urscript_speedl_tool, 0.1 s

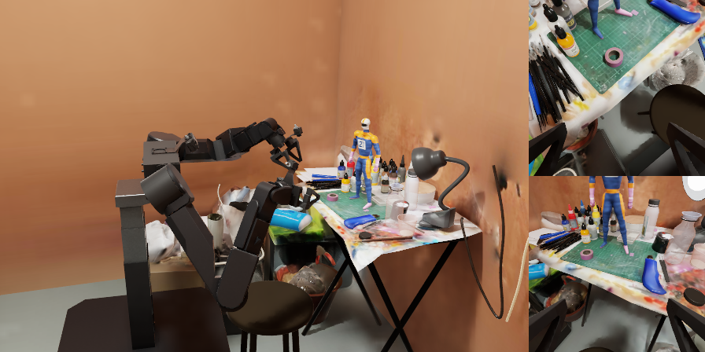R 134 645 1608, 72 26 64, 67 0 -75, 99. L 114 641 1902, 60 76 -25, -40 1 -92, 99. Base. Camera 771, 0 34 94, 100 0 0

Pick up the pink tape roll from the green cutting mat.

speedl(in_tool([0.000, 0.000, 0.000, 0.00, 0.00, 0.00]), a=5) # right
rq_move(3) # right
speedl(in_tool([0.000, 0.000, 0.000, 0.00, 0.00, 0.00]), a=5) # left
rq_move(2) # left
set_base([0.032, 0.006, 0.00])
